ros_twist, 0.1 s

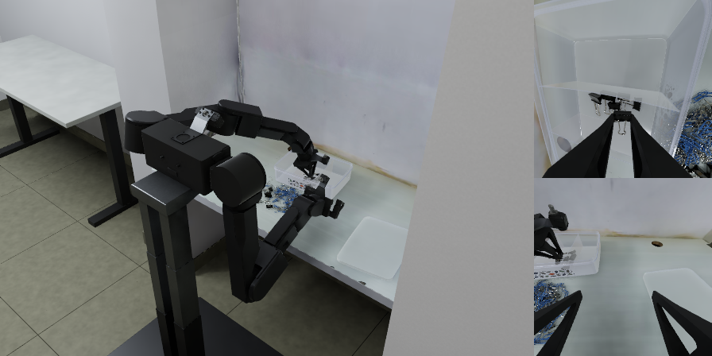R 443 -231 120, 93 0 -36, 0 -100 1, 99. L 609 -26 62, 28 -14 -95, -95 -16 -26, 24. Camera -818 -1002 1214, 63 53 -56, 65 -76 0

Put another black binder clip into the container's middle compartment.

right_twist: {linear: {x: 0.000, y: 0.000, z: 0.000}, angular: {x: 0.00, y: 0.00, z: 0.00}}
right_gripper: {position: 0.099}
left_twist: {linear: {x: 0.008, y: -0.002, z: -0.030}, angular: {x: 0.00, y: 0.00, z: 0.00}}
left_gripper: {position: 0.000}
